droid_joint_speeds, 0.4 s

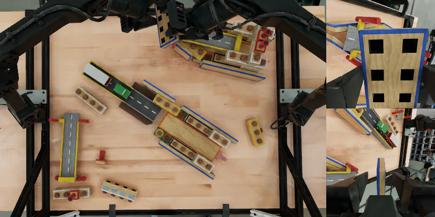R joints -35 108 107 -56 -31 58, 201 -37 252, -15 67 -73, -4 73 68, 45. L joints 38 116 109 -42 24 -71, 261 -7 232, 4 -73 -68, 15 -67 73, 63. Camera -3 -2 851, 2 0 -100, -1 -100 0

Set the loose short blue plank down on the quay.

[0.03, 0.01, -0.05, 0.07, 0.02, 0.02, 1.00, 0.00, 0.00, 0.00, 0.00, 0.00, 0.00, 0.72]
